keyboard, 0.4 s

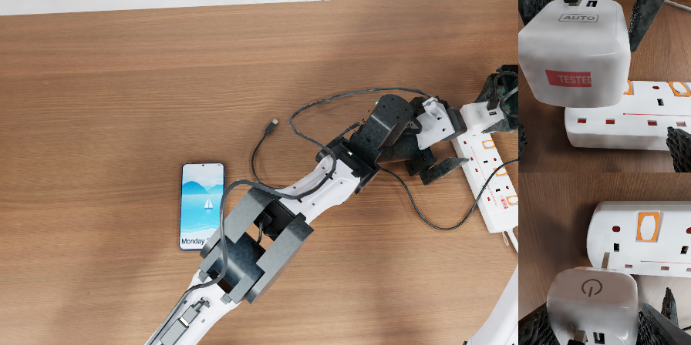R 388 811 413, -30 95 8, 17 13 -98, 49. L 339 861 393, 92 30 24, 26 -1 -97, 89. Camera 906, 0 93 36, 100 0 0

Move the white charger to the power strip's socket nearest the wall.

R> x15
